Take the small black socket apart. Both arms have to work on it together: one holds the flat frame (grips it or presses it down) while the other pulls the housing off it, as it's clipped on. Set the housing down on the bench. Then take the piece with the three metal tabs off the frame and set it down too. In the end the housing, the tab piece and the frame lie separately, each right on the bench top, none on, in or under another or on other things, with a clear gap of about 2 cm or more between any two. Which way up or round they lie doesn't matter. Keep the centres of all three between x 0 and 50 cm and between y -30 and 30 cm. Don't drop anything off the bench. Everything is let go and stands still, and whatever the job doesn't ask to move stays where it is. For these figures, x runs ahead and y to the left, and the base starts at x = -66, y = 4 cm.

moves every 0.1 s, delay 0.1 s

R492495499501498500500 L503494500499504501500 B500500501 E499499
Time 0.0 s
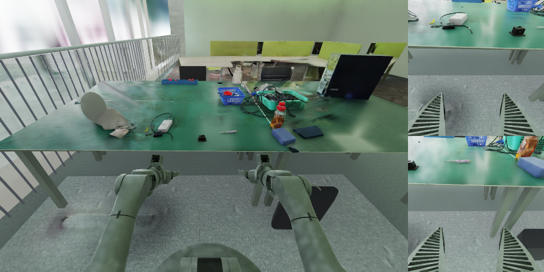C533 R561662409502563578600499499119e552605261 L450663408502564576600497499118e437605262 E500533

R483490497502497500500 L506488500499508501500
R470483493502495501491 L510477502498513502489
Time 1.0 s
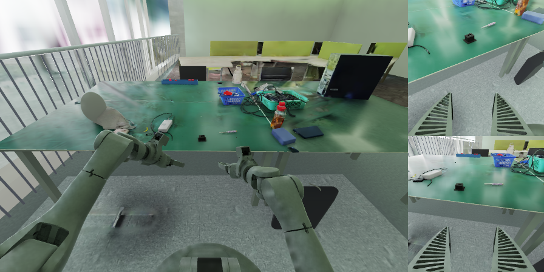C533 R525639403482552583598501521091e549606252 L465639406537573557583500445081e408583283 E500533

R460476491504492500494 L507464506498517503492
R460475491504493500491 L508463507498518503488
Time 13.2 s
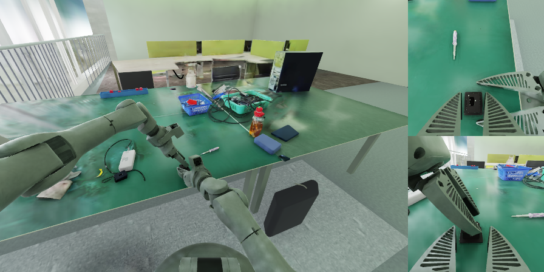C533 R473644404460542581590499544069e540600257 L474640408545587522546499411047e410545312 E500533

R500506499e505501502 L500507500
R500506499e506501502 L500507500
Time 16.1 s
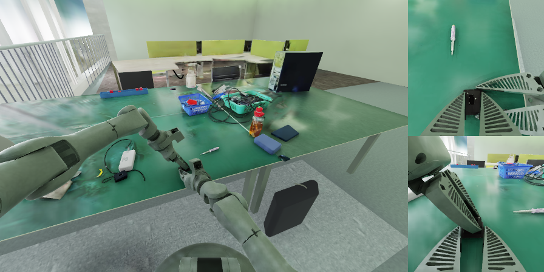C533 R473648404460542581590500544047e542601258 L474645408545587522545499411029e412547312 E500533

L500499500500500500493
L500499500500500500492
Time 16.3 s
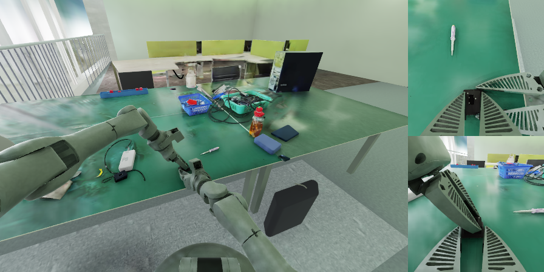C533 R472648404460542581590500544047e542601257 L474645408545587522545499411029e411547312 E500533

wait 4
L500496500
L500492500
L501486500
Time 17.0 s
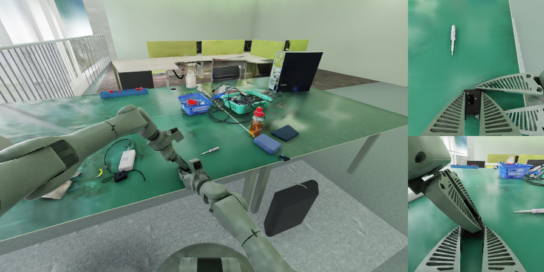C533 R472648404460542582590500544047e542601257 L474644408545587522545499411029e411547312 E500533

R501502500 L501481501
R501500500 L492482498
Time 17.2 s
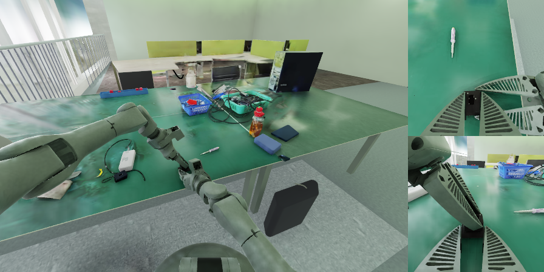C533 R472648404460542581590500544047e542601257 L474641407545587522545499411029e410546312 E500533

R501499500 L484484494
R501498500500500500515 L473492488
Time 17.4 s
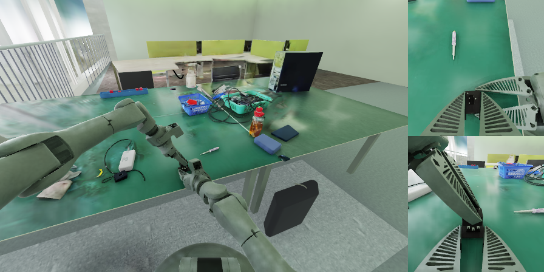C533 R472648404460542581590500544047e542601257 L472636407545586522545500411029e407544310 E500533

R501497500500500500515 L467500484
R501497501500500500510 L477505488
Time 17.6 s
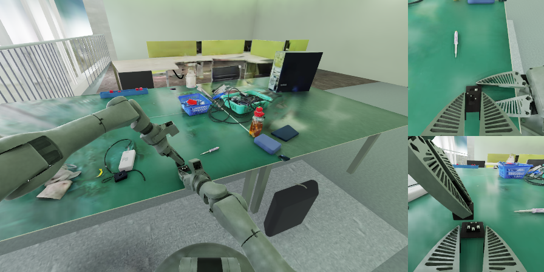C533 R472648403460542581590500544059e542601257 L466635404545586523545500411029e403544307 E500533

R500497502 L482509490
R500496502 L483511490
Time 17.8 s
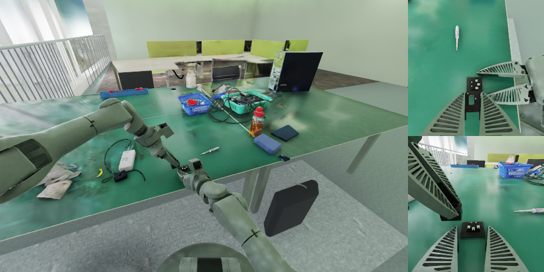C533 R472648403460542581590500544060e542601257 L464636403545587522545500411029e401544305 E500533

R500495503 L481512489
R500494503 L485510491
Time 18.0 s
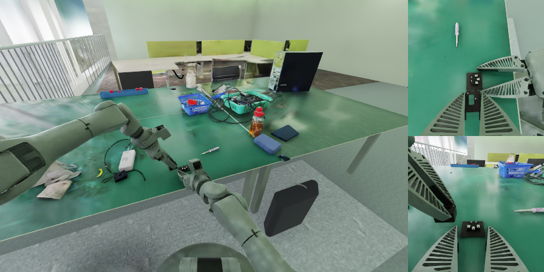C533 R472648403460543581590500544060e542601257 L460638401545587522545500411029e399544304 E500533

R499494505 L490510494
R498495506 L493511496
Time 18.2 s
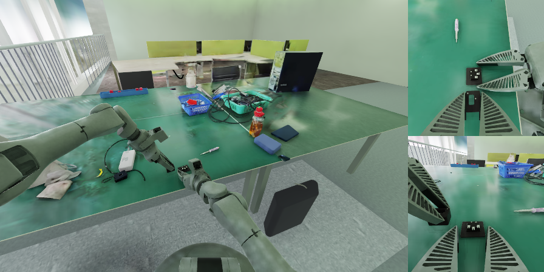C533 R472648403460543581590500544060e541601257 L458640399545587522545500411029e398545302 E500533

R498496506 L495511497
R499495505 L495509498
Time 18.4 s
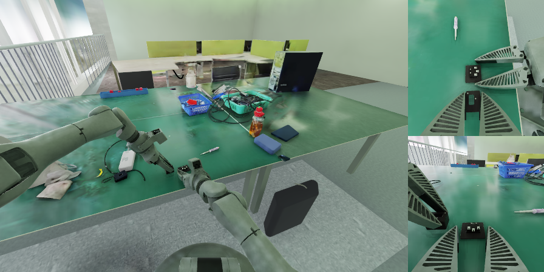C533 R472648404460543581590500544060e541600258 L457642398545587522545499411029e397545301 E500533

R499494505 L495507499
R500495505 L496505499
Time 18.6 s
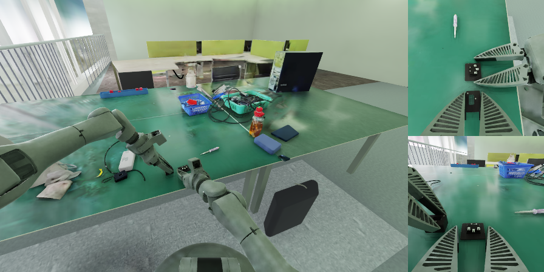C533 R472648404460543581590500545060e541600258 L456643398545587522545499411029e397546301 E500533

R500496504 L498506500
R500496503 L499506500
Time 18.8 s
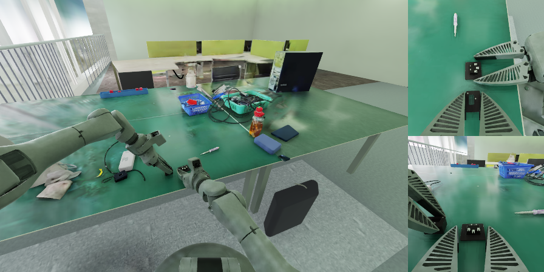C533 R472648405460543581590500545060e541600259 L456643398545587522545499411029e397546301 E500533

R500496503 L499507500
R500496503 L499507499
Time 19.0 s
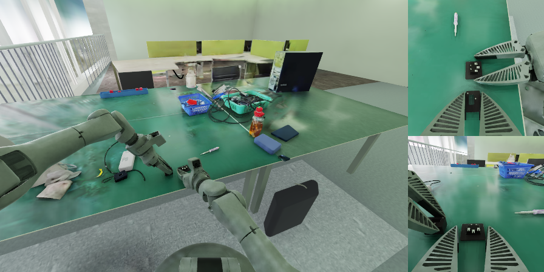C533 R472648405460543581590500545060e541600259 L456644398545587522545499411029e397546301 E500533

R500496502 L500505499
R500497502 L500504499
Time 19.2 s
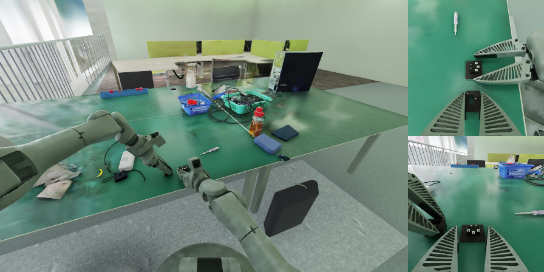C533 R471647405460542581590500545060e541600259 L456645398545587522545499411029e397546301 E500533

R500498501 L500503500
L500503500
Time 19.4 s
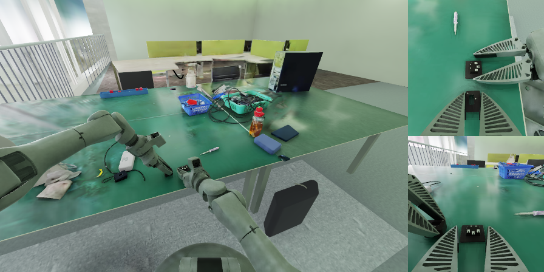C533 R471647405460542581590500545060e541600259 L456645398545586522545499411029e398547301 E500533

L499503500
L499503500
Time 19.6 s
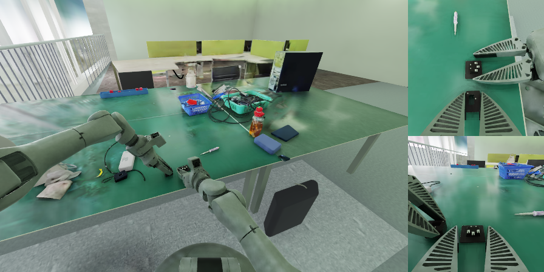C533 R471647405460542581590500545060e541600259 L456645398545586522545499411029e398547301 E500533

L499502499
hold
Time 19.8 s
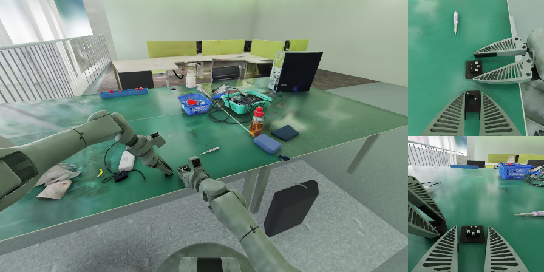C533 R471647405460542581590500544060e541600259 L456645398545586522545499411029e398547301 E500533

hold
hold
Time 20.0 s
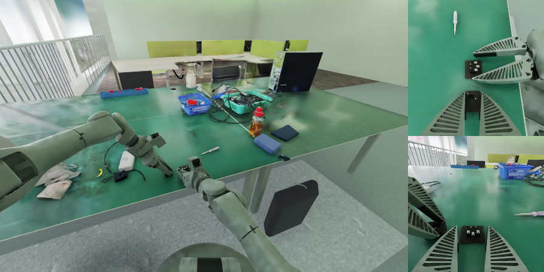C533 R471647405460542581590500544060e541600259 L456645398545586522545499411029e398547301 E500533

hold
R500501502500500500475 L500500500500499500518
R499501504500500500475 L500500500500499500518
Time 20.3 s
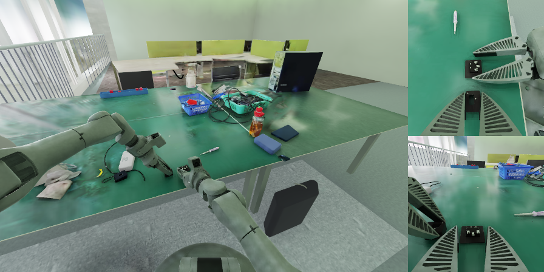C533 R471647405460542581590500544053e541600259 L456646398545587522545499411031e398547301 E500533

R499501503500500500477 L500494500499500499514
R499500502500500500490 L500487501
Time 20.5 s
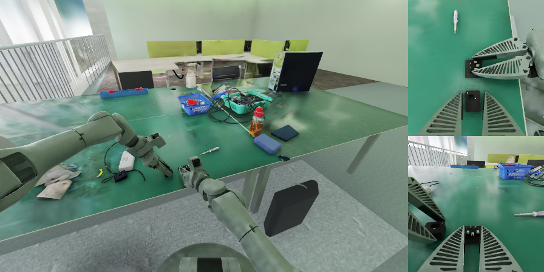C533 R471647406460542581590500544030e541600260 L455645398545587522545499411045e397547301 E500533

R500499501500500500492 L498476501
R500498501500500500492 L495471499
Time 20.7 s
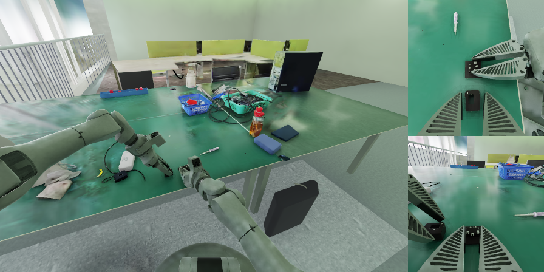C533 R471647406460542581590500544030e541600260 L455643398545587521545498411045e397546301 E500533

R500498500500500500493 L494472499
R500489500 L489469496
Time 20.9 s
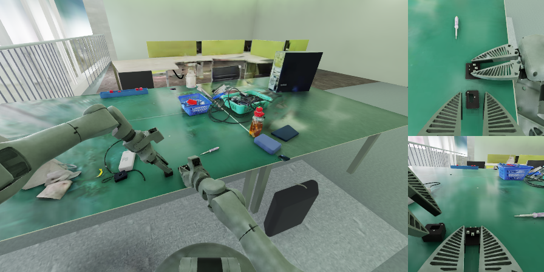C533 R471646406460541582590500544030e541600260 L454638397545587521545498411045e395543300 E500533

R500481500 L483464493
R500486500 L487475496
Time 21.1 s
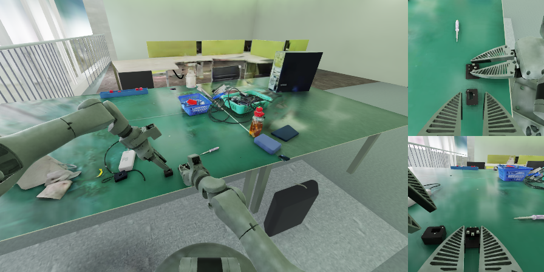C533 R471642407460541582590500544030e540600260 L451630395546586521545498411045e393540298 E500533

R501497499 L494490500
R501502499 L500497500
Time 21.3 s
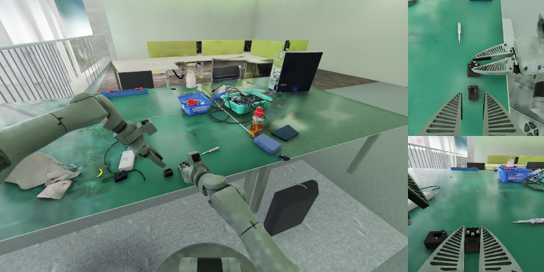C533 R471640407460541582590500544030e540600260 L450628395545586522545499411045e392539297 E500533

R501502499 L501497501
R501502499 L501498501
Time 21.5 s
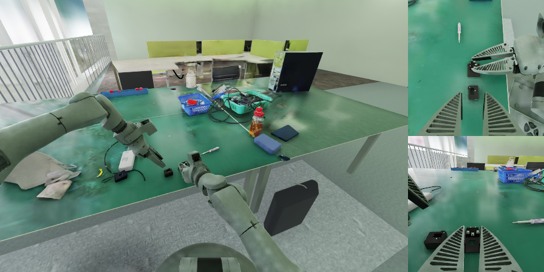C533 R471640407460541582590500544030e540600260 L450628395545586522545499411045e391539297 E500533

R501503499 L501498500
R501503499
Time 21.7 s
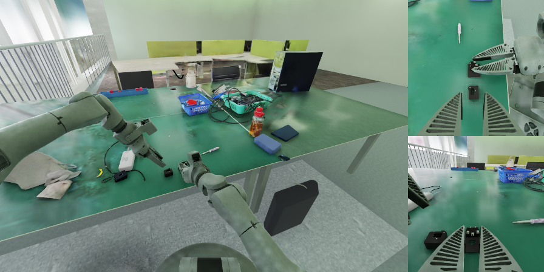C533 R471640406460541582590500544030e540600260 L450628395545586522545499411045e391539297 E500533

R501502500
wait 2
R511501505
R522501511
